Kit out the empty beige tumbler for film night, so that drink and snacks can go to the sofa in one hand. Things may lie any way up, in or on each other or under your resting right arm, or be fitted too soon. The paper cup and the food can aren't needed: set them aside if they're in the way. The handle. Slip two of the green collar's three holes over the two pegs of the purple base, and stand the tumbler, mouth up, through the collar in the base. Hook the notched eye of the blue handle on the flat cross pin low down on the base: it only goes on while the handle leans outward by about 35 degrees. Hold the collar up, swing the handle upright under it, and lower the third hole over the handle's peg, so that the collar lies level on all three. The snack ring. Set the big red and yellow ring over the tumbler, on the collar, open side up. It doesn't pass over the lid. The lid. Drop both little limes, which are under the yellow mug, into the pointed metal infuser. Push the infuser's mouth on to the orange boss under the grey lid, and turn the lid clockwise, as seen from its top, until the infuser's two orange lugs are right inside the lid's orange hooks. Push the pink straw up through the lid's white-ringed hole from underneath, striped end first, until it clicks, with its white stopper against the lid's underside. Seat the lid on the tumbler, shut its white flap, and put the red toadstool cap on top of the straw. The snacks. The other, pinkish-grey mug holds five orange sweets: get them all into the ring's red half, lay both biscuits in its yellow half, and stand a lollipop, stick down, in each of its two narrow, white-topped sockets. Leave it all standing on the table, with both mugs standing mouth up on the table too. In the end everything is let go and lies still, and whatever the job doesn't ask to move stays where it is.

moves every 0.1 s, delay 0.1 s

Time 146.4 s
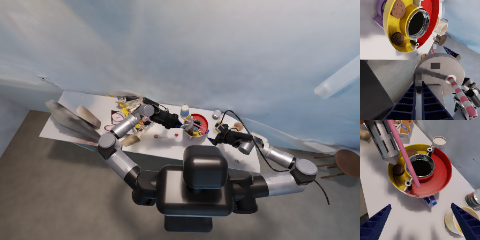C566 R553760344441563550562497578102e635687266 L504741347576565494560434545010e410690304

R559505516516522501500e506524449 L517459523495482515491e524469517
R567504517517524502500e502544437 L518464520494481516491e530471518
R575503518517525502500e496551431 L519469516494481515491
R579504517515524502500e487549437 L518473515494481515491
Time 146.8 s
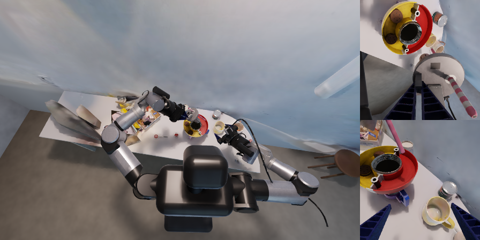C566 R572761351456549575580484558102e636695251 L510726355559580505557454568010e420677310

R567505513512518503500 L517482510494481516491
R559503512512514503500 L517485508494480517491
R558512511511513504500 L516493503494480517491
R555520510510512506500 L516498501494480516491
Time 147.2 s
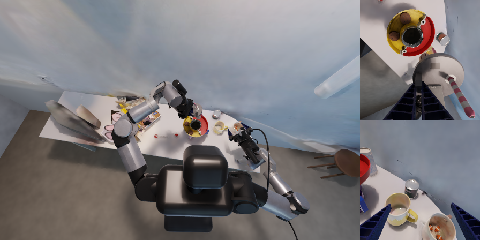C566 R595762356473534590591479535102e631711233 L516720358539592509545473585010e436666315

R545535506507508508500 L515507496493480516491
R536545503505504508500 L516511494493479516491e554501505
R524554500501500508500 L515514492493480516491e557507502
R512535499499499505500 L511507495496489509491
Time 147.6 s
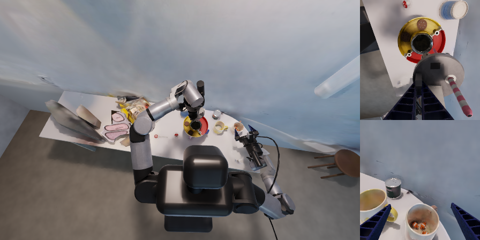C566 R614777359479519596596488523102e623726232 L524723355511599505517493598010e459662317

R504513499 L503501501500497503491
L498498504
L498499502
L499499502
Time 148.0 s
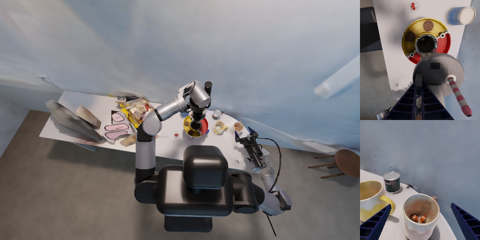C566 R616783358478520596597490524102e622728236 L526724354506600503512497599010e466663317

L499500502
L499500502
L499500502
L499500502
L499500502
L500499502
R502518500500499503500 L503503500499495503491
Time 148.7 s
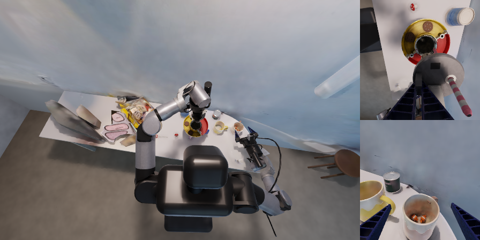C566 R616783358478520596597491524102e622728236 L525724354506600503512496599010e466663317

R502518500500499503500 L503503499499495503491
R503512498 L502501499
hold
hold
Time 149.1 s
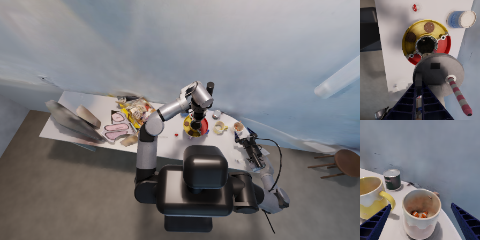C566 R616787358477519595597493525102e621730238 L526725354503600503508497600010e470663317

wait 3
R502513499500498502500 L501502498499498503491
R502513499 L501502498499498503491
R502509499 L502501499
hold
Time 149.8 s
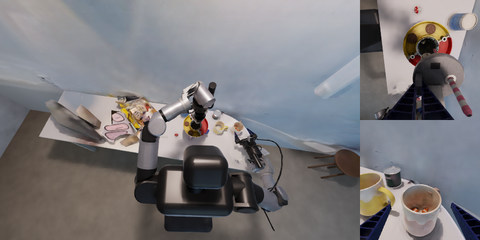C566 R617790358475519595596495526102e621731241 L527725353500600502506498600010e472664316

hold
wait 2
L500512501499499500491
L500525502498499500491
L499540502
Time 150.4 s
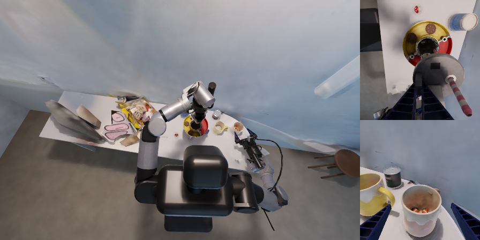C566 R617790358475518595596495526102e621731241 L527728354500600501505499600010e472665317

L499547501
L499550499
L499549500
L499549500e498530507
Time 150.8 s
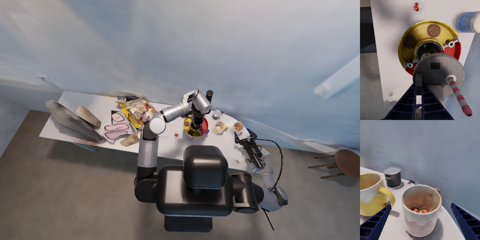C566 R617790358475518595596495526102e621731241 L527746354500600500505500600010e470673320

L500550499e499532506
L502530497
L501509498
hold
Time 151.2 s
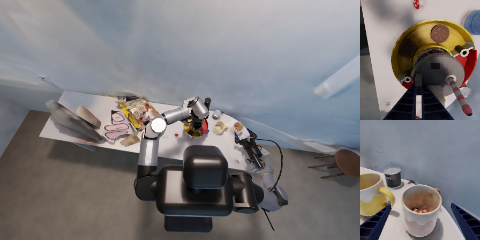C566 R617790358475518595596495526102e621731241 L526761354500600500505500600010e469682322

hold
L501502501
L501505501
L500506500
L500507499
L500507498
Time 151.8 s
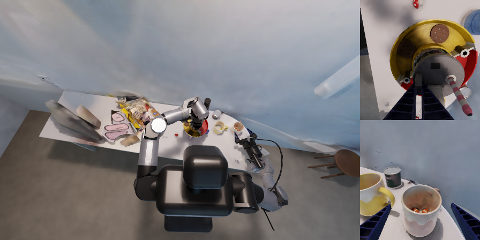C566 R617790358475518595596495526102e621731241 L527763354500600500505500600010e469683322

L500506498
L500505497
L500505497
L500505497
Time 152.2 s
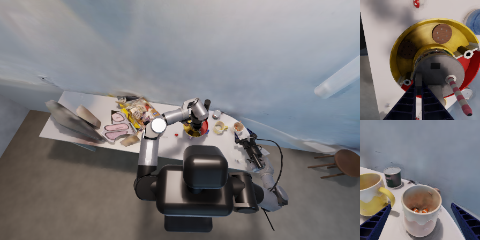C566 R617790358475518595596495526102e621731241 L527765353500600500505500600010e469684322

L500505499
L500506501
L500507501
L500507501
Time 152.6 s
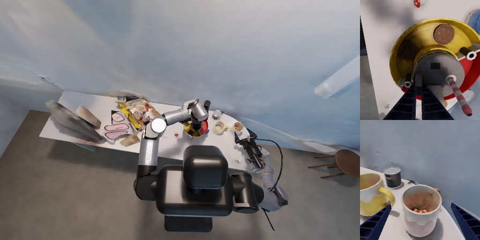C566 R617790358475518595596495526102e621731241 L527767353500600500505500600010e469685322

L500507501
L500506501
L500504501
L500502501
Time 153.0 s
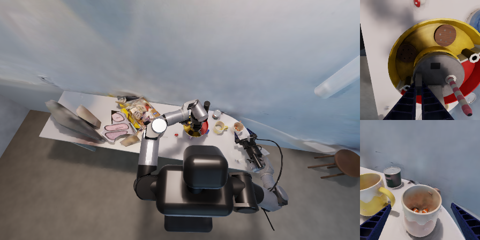C566 R617790358475518595596495526102e621731240 L527769353500600500505500600010e469686322

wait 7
R480490501494497497500 L500501500500500500514
R461479501489494494500 L500501500500500500513
R448470501488491494500 L500501500500500501510
R448472500487491494500
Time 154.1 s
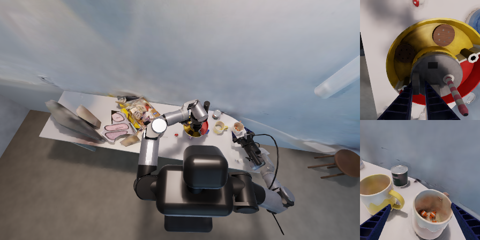C566 R608785359472530591595493531102e626723240 L527769354500600500505500600021e469686322

R448473500487491494500 L500480499
R448472500488491494500 L499460499
R449473500487491493500 L489464486503511499500
R449473500487491493500 L476481470505522499500
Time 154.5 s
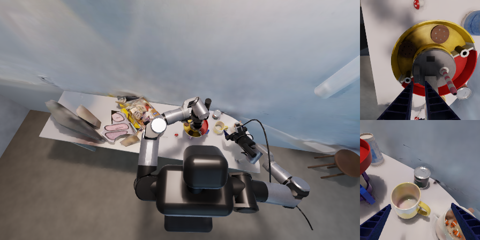C566 R588775359466550580590492543102e635704251 L526760353500600501507499600021e467682321

R450472500488491493500 L469498463506528500500
R451472500488491493500 L469508464506530500500
R452472501488491493500 L467520473506530500500e453511495
R451471502488491493500 L466528481506529500500e455518493
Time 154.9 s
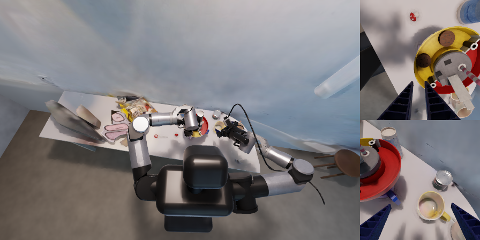C566 R569765359464568564584493555102e634691270 L513760342503599511544489589021e447677321

R450471502488491494500 L467537489506528499500
R451470504488492494500 L468542496506528499500
R453470504488492494500 L469548504505524500500
R453470503488492493500 L472550511504521500500
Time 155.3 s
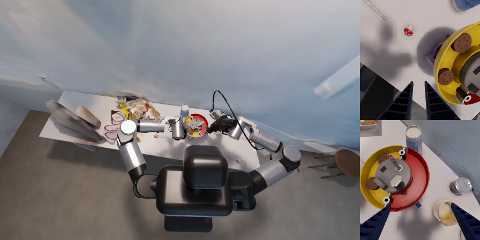C566 R551756359464580547577497564102e626693288 L502772340510598518574481565021e432684318

R474482503493496496500 L475551516503519500500
R492493503 L475550520504517501500e487533491
R503501500 L476550522504516500500e490534491
L478551520503516499500
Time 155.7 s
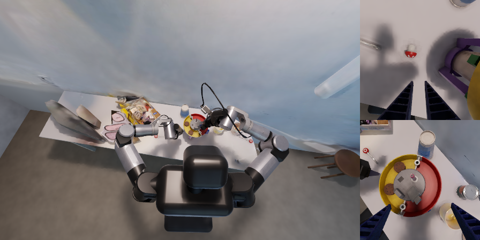C566 R539748360465587536572500569102e615693302 L491795349517596522591476534021e425696314

L485530513502508500500
L493510503
L502499501
hold
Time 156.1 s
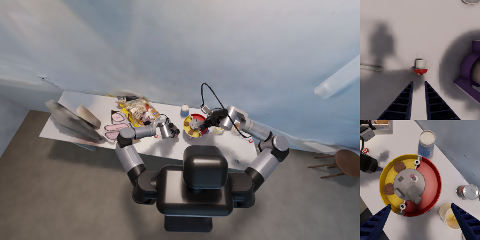C566 R540748360465587536572500569102e615693302 L486806353519596522594476524021e423702313

hold
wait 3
R500503500500500500460 L500500500500500500530
R500505500500500500460 L500500499500500500530
R500507501501499500460 L500500499500500500517
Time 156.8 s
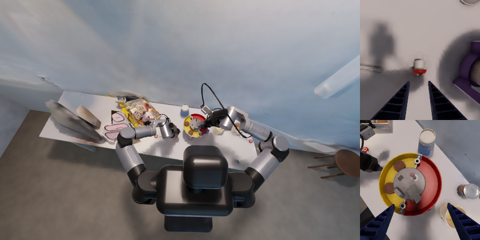C566 R540749360466587535572500569090e615693302 L486805353519596522594476524034e424702313

R499507501501499500460
R500513500500500500460
R499518500500500500460
R496522499500500500473
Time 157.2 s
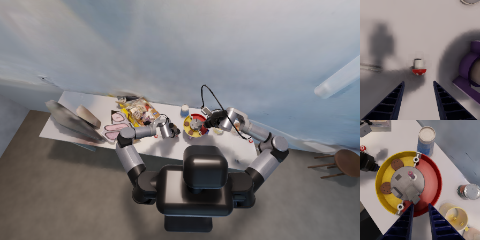C566 R540753360466587536572500569019e615695301 L486805353519596522594475524051e424702313

R492523499500500501490
R481511497
R475495500
R470490503
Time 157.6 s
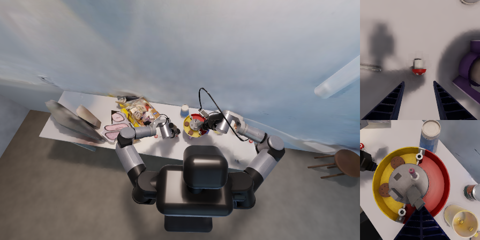C566 R536759359465587535572501569000e613700303 L486805353519596522594475524051e424702313

R470495503
R472504502
R473510502
R479518501
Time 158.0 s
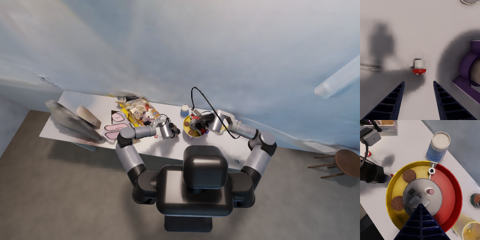C566 R524759360465587536572500569000e605702309 L486805353519596522594475524051e424702313

R483522501
R490522501
R494519500
R498511500
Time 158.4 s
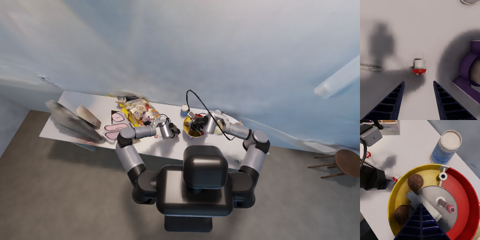C566 R519767361465587536572500569000e600706311 L486805353519596522594475524051e424702313

R499504500
hold
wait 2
L502511503500501500500
L505521507499502500500
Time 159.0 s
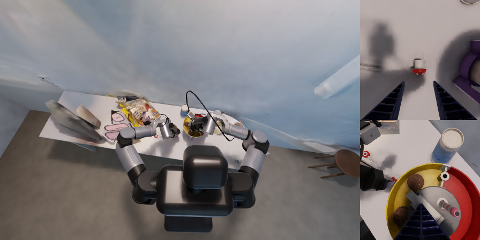C566 R518768361465586536572500569000e599707311 L486805353519596522594475524051e424702313

L505525506
L503522506
L501513502
L500504501
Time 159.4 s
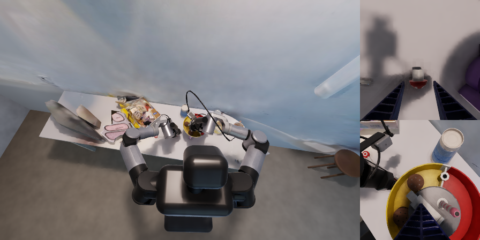C566 R518768361465586536572500569000e599707311 L488814355520596521594476522051e428708314

hold
hold
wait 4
R504483496 L501500500500500500460
R509466493 L500500500500500500460
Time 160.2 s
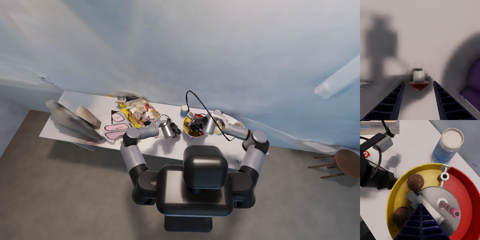C566 R519768360465587536572500569000e601707310 L488815355520596521594476522044e429709314

R525468495506502503500 L500500500500500500462
R540482496509504505500 L500500500500500500470
R549506494509505506500 L500500500500500500470
R546516497510505507500 L500500500500500500470
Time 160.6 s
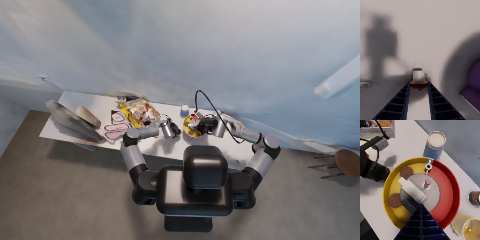C566 R531759359463582544575498566000e613703302 L488815355520596521594476522030e429708314

R548524494509505506500 L499482500
R547522495510505506500 L499463500
R548524495510505506500e528500444 L491452505494494499490
R549524495509505506500e521499447 L483451506488489498490
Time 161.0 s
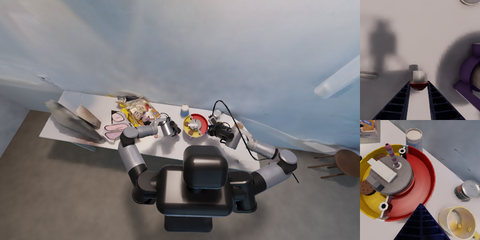C566 R550768358460570559580495560000e629704280 L487806355520596519594476525030e426703314

R549525496509506506500 L476450513486484498490
R550526498509507506500 L476451513484483497490e495488498
R548529500509506507500 L489451517483482495490e505494503
R547531505509506506500 L502451519484480492490
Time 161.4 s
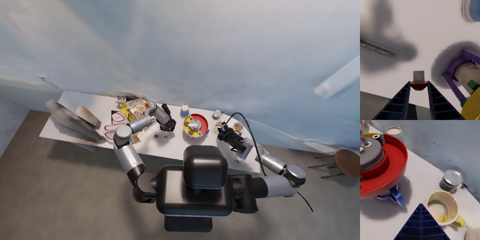C566 R569777357458556571584495553000e634706261 L480786358521598500585481549030e424695314

R530520503505505503500 L521454521487482491490
R511507501 L529459522489483491490
R499497503 L538462518489483489490
R499498502 L537464517490482488490
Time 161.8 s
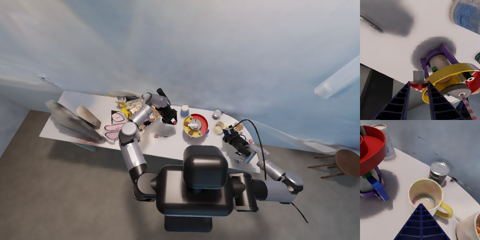C566 R579784358460550577587495548000e633712253 L489768365536593488567483572030e433694318

R499497502 L539467513489482486490
R499497501 L540470509488481485490
R499498501 L538475505488481484490
R499498501 L538479502489482483490
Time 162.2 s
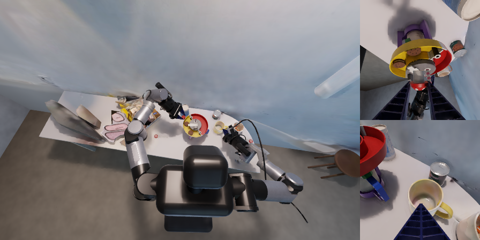C566 R579784358460550577587495548000e633712253 L504756369554583486545486588030e441694321

R499498501 L536483498489483482490
R499498501 L536484495490484481490e480525490
R499498501 L535487493490484481490e478529487
R499498501 L535486492490484481490
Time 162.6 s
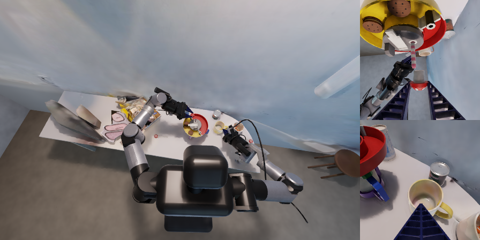C566 R579784358460550577587495548000e633712253 L520748369577564492517493598030e435700318

L520492494494491489490
L506498495498499497490
hold
hold
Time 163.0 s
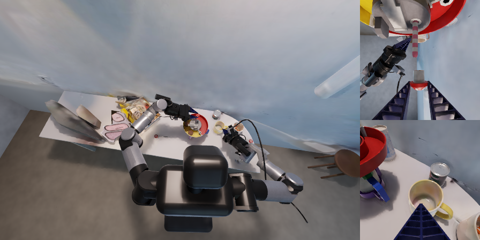C566 R579784358460550577587495549000e633712253 L529744368587550498502500600030e430707315

hold
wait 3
L499502499
L497504499
L497505498
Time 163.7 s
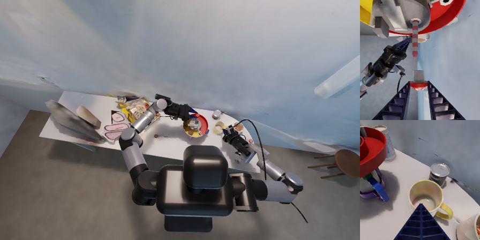C566 R579784358460550577587495549000e633712253 L529744367587550498502500600030e430707315

L497506498
L497506498
L497505499
L497505499
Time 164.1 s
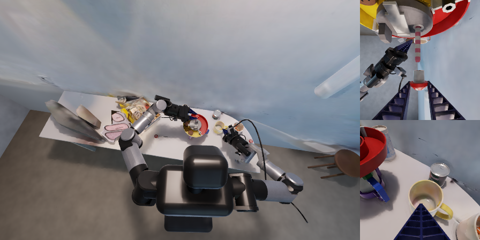C566 R579784358460550577587495549000e633712253 L528746366587550498503500600030e430708314

L497506499
L497505499
L498505500
L499506500
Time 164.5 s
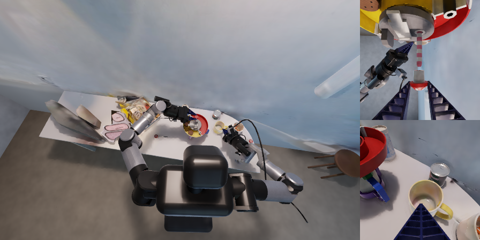C566 R579784358460550577587495549000e633712253 L527748366587550497503500600030e429709314

L500507501
L500507501
L499507501
L499507500
